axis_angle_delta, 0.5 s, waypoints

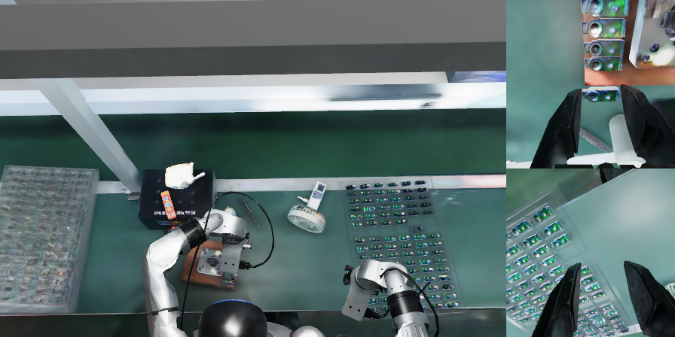R 154 -280 109, -1 0 -100, 41 91 -1, 36. L 272 23 47, -1 1 -100, 18 98 1, 32. Camera 37 -34 1119, 40 1 -92, -1 -100 -1

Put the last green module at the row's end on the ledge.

right position: 0.0 0.0 0.0; gripper: 3.7
left position: -0.7 0.6 -1.0; rotation: -0.74 -0.59 -0.33 0.2; gripper: 2.7
